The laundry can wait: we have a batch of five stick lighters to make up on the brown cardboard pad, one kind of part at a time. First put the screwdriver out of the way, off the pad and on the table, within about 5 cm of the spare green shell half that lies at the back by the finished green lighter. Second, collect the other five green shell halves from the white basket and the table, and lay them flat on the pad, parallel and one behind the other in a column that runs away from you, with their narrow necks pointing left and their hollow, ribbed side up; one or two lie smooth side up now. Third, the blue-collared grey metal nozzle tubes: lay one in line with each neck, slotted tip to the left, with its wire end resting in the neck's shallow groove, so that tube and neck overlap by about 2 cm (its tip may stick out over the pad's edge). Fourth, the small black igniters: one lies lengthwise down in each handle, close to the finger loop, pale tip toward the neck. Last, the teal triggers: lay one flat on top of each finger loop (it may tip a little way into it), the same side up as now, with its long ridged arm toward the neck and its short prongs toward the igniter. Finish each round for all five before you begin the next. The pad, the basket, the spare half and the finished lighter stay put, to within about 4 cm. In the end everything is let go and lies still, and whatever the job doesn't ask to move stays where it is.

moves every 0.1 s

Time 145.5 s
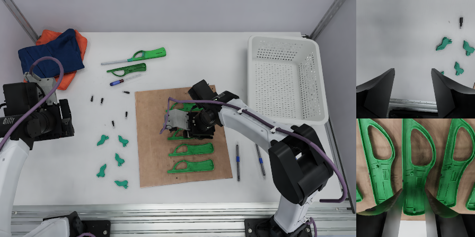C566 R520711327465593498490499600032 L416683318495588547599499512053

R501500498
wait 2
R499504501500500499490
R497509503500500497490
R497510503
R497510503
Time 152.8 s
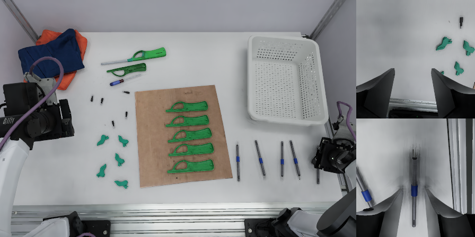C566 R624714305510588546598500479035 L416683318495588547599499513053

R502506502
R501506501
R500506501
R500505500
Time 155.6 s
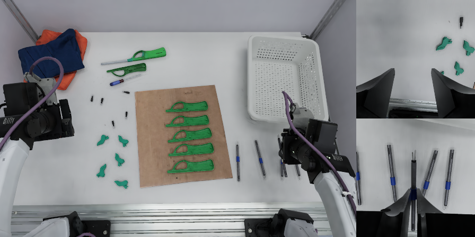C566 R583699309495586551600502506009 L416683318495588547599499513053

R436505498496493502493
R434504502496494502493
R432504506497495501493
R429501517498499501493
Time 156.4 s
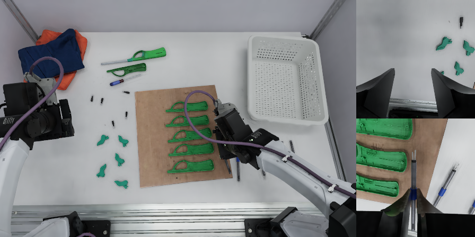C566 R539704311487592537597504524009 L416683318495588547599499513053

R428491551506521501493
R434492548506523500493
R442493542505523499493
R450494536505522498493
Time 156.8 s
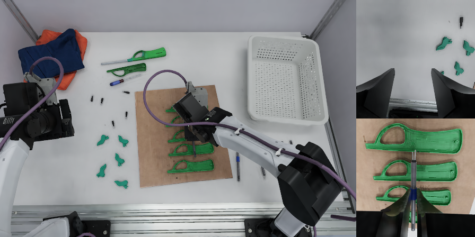C566 R512704327492590542600506507009 L416683318495588547599499513053

R454496532504521497493
R460497528504520496493
R463499526504519495493
R469501523504517495493
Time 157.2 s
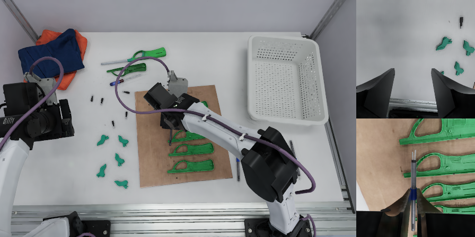C566 R496704336498590545599506491009 L416683318495588547599499513053

R472502520504516494493
R479504516503514494493
R483505514503512494493
R491507509502509493493
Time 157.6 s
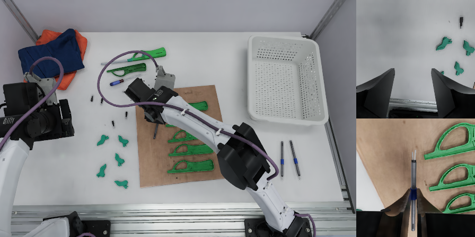C566 R485707342504589546598505480009 L416683318495588547599499513053

R495508507502507493493
R499509504501505493493
R501509503501504493493
R502505501502503494493
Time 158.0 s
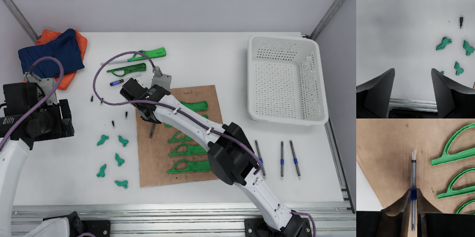C566 R483711344509589544597502476009 L416683318495588547599499513053

R503500500502502495493
R504496500503501496493
R502494501503501496493
R502494501504501496493
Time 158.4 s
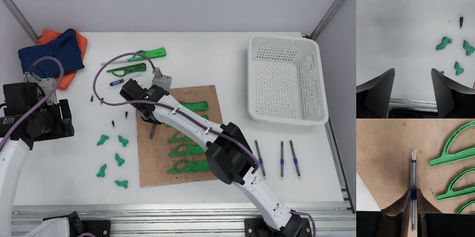C566 R484713344510590543597501476009 L416683318495588547599499513053

R502494501504501497493
R502496501503501497493
R502497500502501498493
R502497501
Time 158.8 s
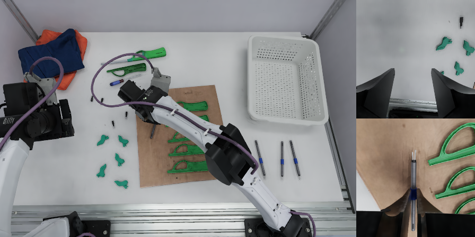C566 R484711344513588545597499475009 L416683318495588547599499513053

R501498501
R500498501
R499498501
R499499501
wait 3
R498504502
R497508504
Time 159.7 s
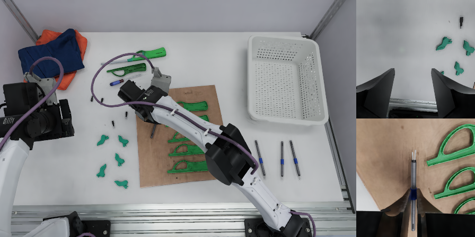C566 R484711344514588546597498474009 L416683318495588547599499513053

R497510504
R498513503
R499513502
R499512502
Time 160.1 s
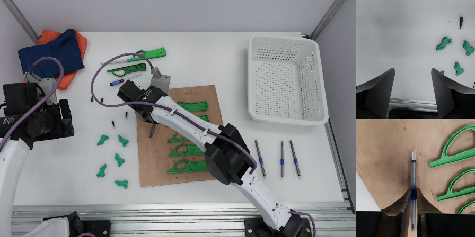C566 R483712345513588546597499474009 L416683318495588547599499513053

R500511501
R500511501
R501511500
R501511500
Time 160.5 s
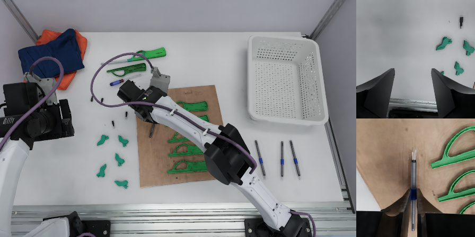C566 R483712345513587547597500474009 L416683318495588547599499513053

R501511500499500499514
R502511499498500499510
R502509499499500499509
R502505499
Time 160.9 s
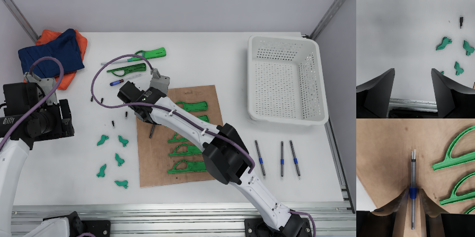C566 R483714345513588546597499474019 L416683318495588547599499513053

R502502499
hold
R501498499
R501496499
R501491499
R501486499
R501479499
R501473499
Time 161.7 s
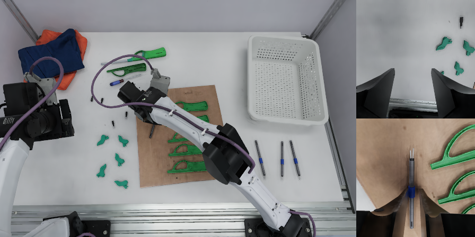C566 R483713345513588546597499474019 L416683318495588547599499513053

R499468500
R500469499500500501500
R503473497
R506479496
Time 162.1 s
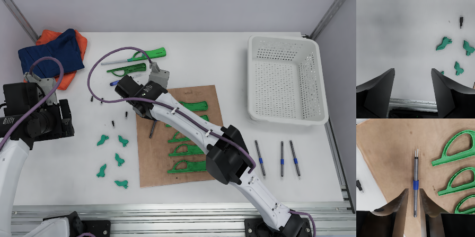C566 R483706345512587547597500474019 L416683318495588547599499513053

R511480493498498499500 L508501503499503500500
R514478493499497500500 L516503505498505500500
R522475490498495501500 L536506512496510499500
R525465491499493503500 L554508517495514498500
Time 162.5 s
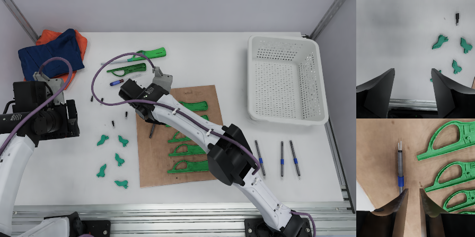C566 R489708341517589542597492477019 L421686319499590543600499506053

R528455493501492507500 L572508525493517498491
R530452495502490508500 L580506529493516499491
R537455490502488508500 L584505532493514500483
R540460488501487507500 L585507530493511501489
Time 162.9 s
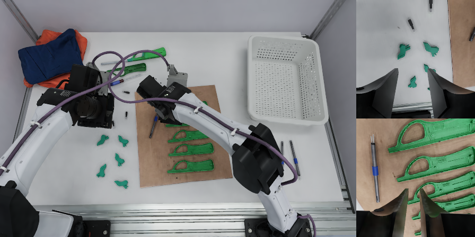C566 R502700337513590541598493483019 L446691329508594532599497485038

R548463484500485507500 L583509528493508502485
R553462483501484507500 L582512527493506503492
R560462479501483507500 L573517524493503503494
R564460478502482507500 L566521521494502504500
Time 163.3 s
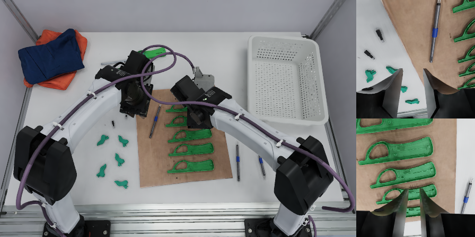C566 R523693330508592539600495493019 L473698339509597524597497475027

R565461477504482507500 L546527514495500504500
R566464476504483506500 L531529510497499503500
R566467474505485505500 L515524505499498502500
R566469473505486504500 L509516506
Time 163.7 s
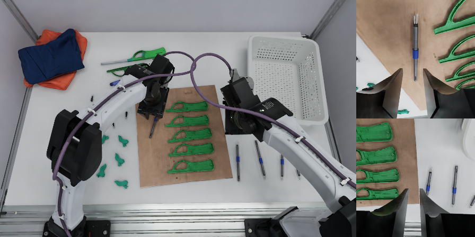C566 R547684323500590543600499501019 L481709341505598517597499475027

R563472473505489503500 L509505509504499500500
R559475473504490501500 L508500507504500499500
R548480475503492500500 L506499505
R539486477502493500500 L506499503
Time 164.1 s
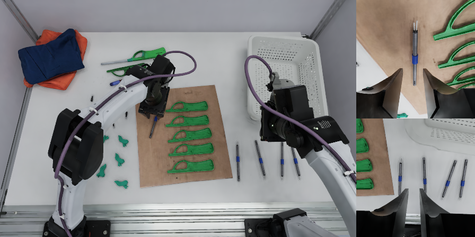C566 R568676317500587549600500502019 L482709343506598519597499476027

R525491481501493500500 L506499503
R517493485500494501500 L506499502
R505495491500493501500 L505499502
R500496494500494502500 L504499502
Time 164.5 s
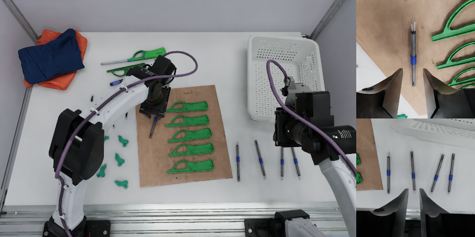C566 R575675314500587549600498503019 L483710343506598519597499475027

R496497496500495502500 L503498502
R496497497501496502500 L501498503
R496496497501497502500 L501497502
R496496498501497502500 L501498502
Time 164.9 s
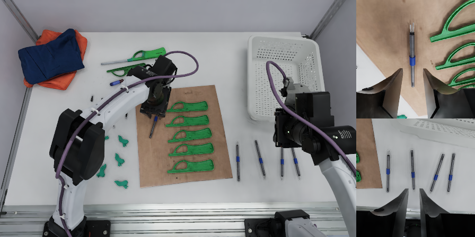C566 R575675313499588548600498505019 L483710343506598520597499475027

R497496498501497502500 L500498501
R498497499
R499498500
hold
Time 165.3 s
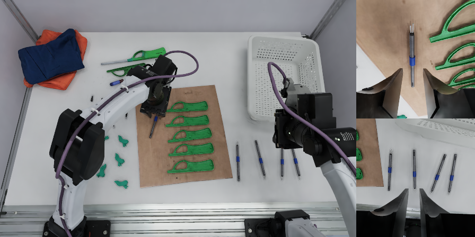C566 R574674313497587549600500507019 L483709343506598520597499475027

hold
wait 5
L500508502
L499517503
L500521503
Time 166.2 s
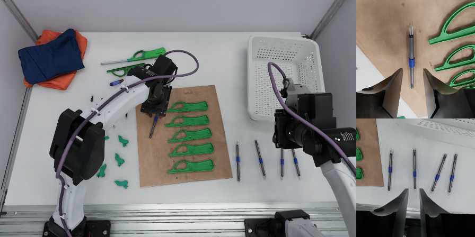C566 R574674313497587549600500507019 L484710345507597522597499475027

L498524501
L496523497
L494521495497500502500
L494517495497500502500
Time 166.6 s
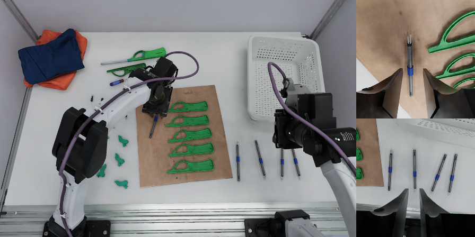C566 R574674313497587549600500507019 L484713346507597523597499475027

L494516495497500502500
L494515494497500502500
L493514494497500502500
L493513494497500502500
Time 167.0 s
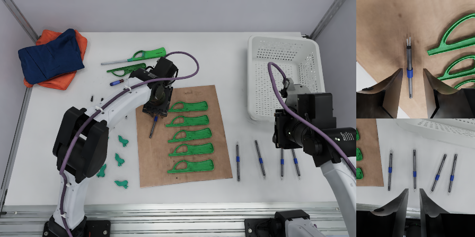C566 R574674313497587549600500507019 L485714346507597523597498475027

L493513493497500502500
L493513493497500502500
L493511494497500502500
L496506497
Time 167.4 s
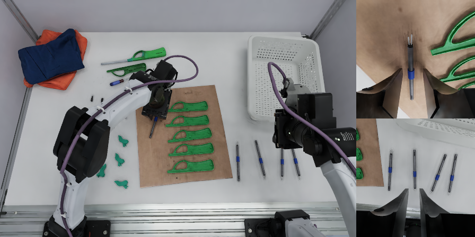C566 R574674313497587549600500507019 L484716344506598521597499475027

L498502499
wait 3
L500502499
L500503499
L500503500
L500503500
L500503499
L500503500
L500503500
L500503500
L500503500
L500503500
L500501500
L500499500
L500499500500500500473
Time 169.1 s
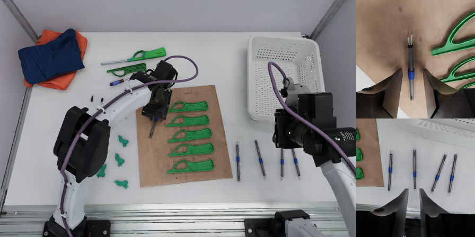C566 R574674313497587549600500507019 L483717344506598521597499475022

L500499499500500500473
L500499499500500500484
L500499499499500500491
L500499499499500500491
L501499499499500500491
L501491499
L501483499
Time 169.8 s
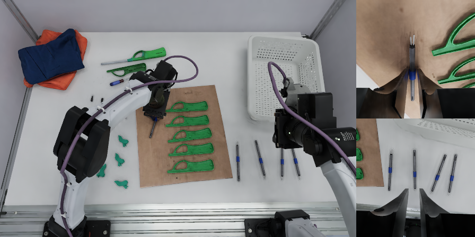C566 R574674313497587549600500507019 L483717344505598521597500475010

L500471500498512501491
L500459502498523501491
L502460506498541500491
L500469505496554501491
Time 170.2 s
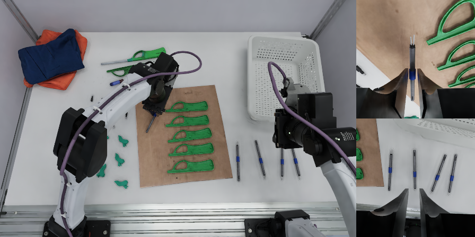C566 R574674313497587549600500507019 L484708346508598519590501456010

L497483501496563501491
L495493500496567501491
L496498499497565499491
L500497504499562496491
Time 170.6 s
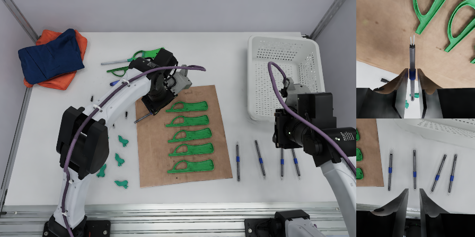C566 R574674313497587549600500507019 L482707346514599509557499418010

L504500508501553493491
L507504509501545492491
L508507509501531493491
L509510507500520495491
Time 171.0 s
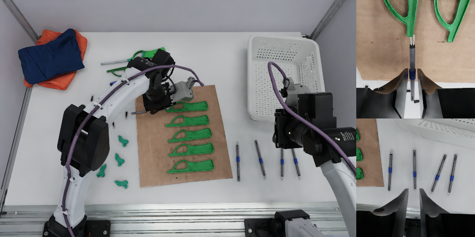C566 R574674313497587549600500507019 L481710349520598500515497401010

L509506505500512495491
L510500505501507495491
L509494504501504495491
L509492503501503495491
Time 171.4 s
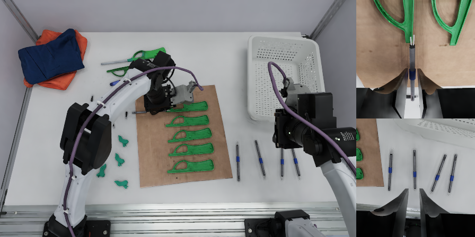C566 R574674313497587549600500507019 L481713349520598499509497400010

L508492503501502496491
L508492502501502496491
L507493503501502496491
L506493503501501497491
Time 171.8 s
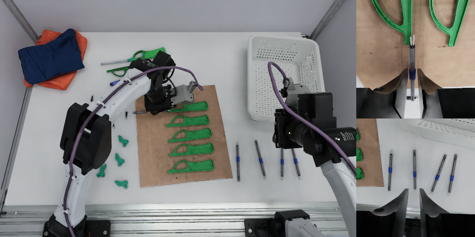C566 R574674313497587549600500507019 L482713349522598498507497400010

L504493503
L502495502
hold
hold
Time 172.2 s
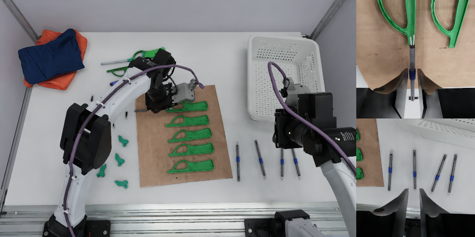C566 R574674313497587549600500507019 L483711350524597499507498400010

hold
L500503501
L501507503500501499491
L501509503
L501511502
L500512502
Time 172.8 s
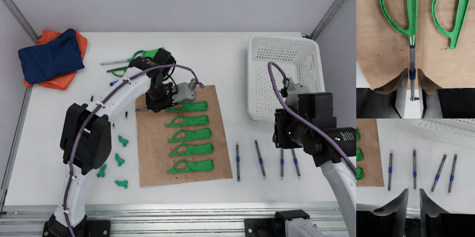C566 R574674313497587549600500507019 L484711351525597500506499400010

L499513501
L499513500
L498513500
L498512499
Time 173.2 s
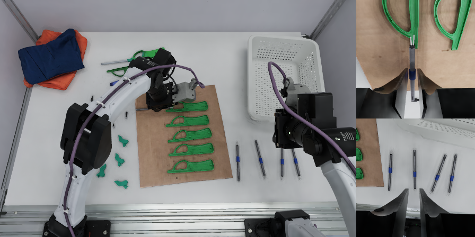C566 R574674313497587549600500507019 L484711352526597501506499400010

L497512498
L497512499
L497511498
L497509497
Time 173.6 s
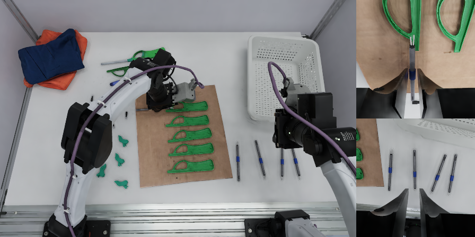C566 R574674313497587549600500507019 L484713352525597500506499400010

L498506497
L499502498
hold
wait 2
R500505498 L500499500500500500514
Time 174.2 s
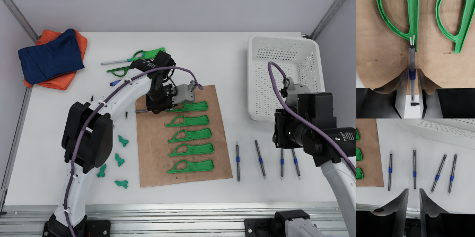C566 R574674313497587549600500507019 L484715351525597499506498400010

R500510496 L500499500500500500511
R500524492500499500500 L500496500500500500510
R499538485498498500500 L500494500
R499555479497496500509 L500489500
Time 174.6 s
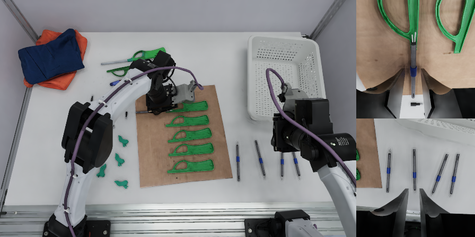C566 R574680311496587549600500507020 L484715351525597499506498400021

R499563480498495500509 L500484500
R498564485500495500511 L500478500
R498560491501495499505 L501472501
R498546501503496499500 L501468502
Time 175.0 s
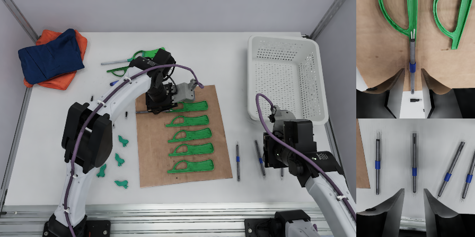C566 R575699305496589545600500509031 L484712351524597498506497400021

R498535507504496499500 L501466501
R498525509503497500500 L497471498501498500500
R498519506502497500500 L493477496501496500500
R498514502501497500500 L482481490501490500500
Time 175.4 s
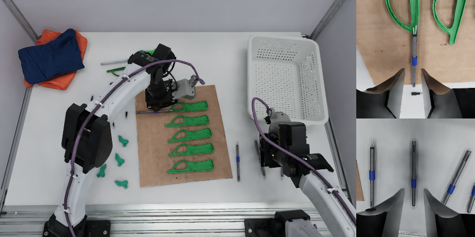C566 R574705307495588547600500510031 L484708352525597499506497400021

R498511498500497499500 L472477487502485500500
R499510494499497499500 L460468485505476498500
R499510492498497499500 L455458489510470497500
R500511491497497499500 L448455489513463496500
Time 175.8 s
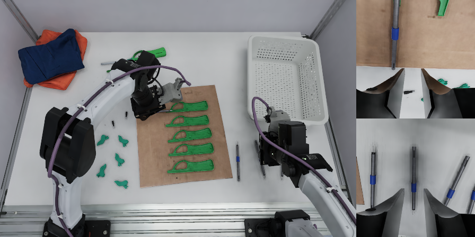C566 R574706309495587549599500510031 L471706342523597499526493404021

R499511490497497499500 L443456488514459497500
R500509491497498499500 L440461487514454497500
R500505494 L438464486514452497500
R499501498 L437466486514450496500
